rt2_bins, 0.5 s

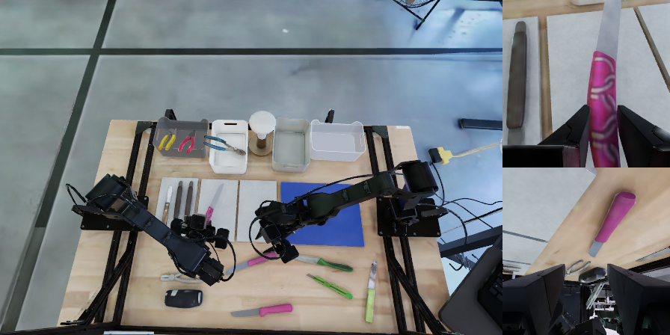R -109 -5 75, -34 59 -73, -87 -50 0, 45. L -40 178 69, 71 -14 -69, -19 -98 0, 19. Camera -290 25 1024, 43 1 -90, 2 -100 0

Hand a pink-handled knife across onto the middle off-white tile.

0 116 116 116 131 131 108 108 135 138 123 129 129 148 255
